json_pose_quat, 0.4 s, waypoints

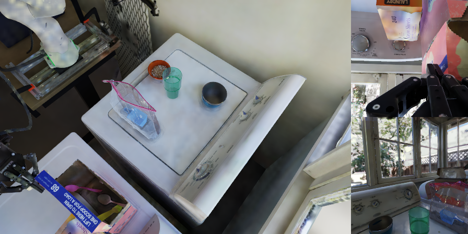R 651 -407 288, 79 10 -61, -13 99 0, 0. Camera 1019 -249 984, -30 33 -89, 74 67 0
{"arm": {"position": [0.651, -0.407, 0.288], "rotation": [0.442, -0.056, 0.895, 0.029], "gripper": 0.000}}

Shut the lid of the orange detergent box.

{"arm": {"position": [0.635, -0.373, 0.284], "rotation": [0.423, -0.042, 0.905, 0.020]}}
